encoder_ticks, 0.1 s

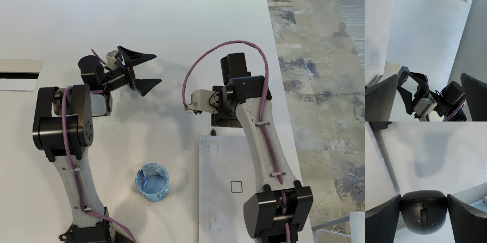R joints 35 145 146 -71 2 -79, 479 57 111, 31 17 -94, 86 37 35, 63. L joints 33 124 63 56 62 -102, 478 341 153, 87 -49 -4, 17 23 96, 86. Camera 41 16 807, 42 22 -88, 46 -89 0
2448,3694,3709,1241,2072,1148,63,2420,3456,2762,2686,2752,889,86

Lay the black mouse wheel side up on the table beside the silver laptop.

2448,3696,3690,1251,2081,1129,22,2421,3454,2762,2680,2745,891,87
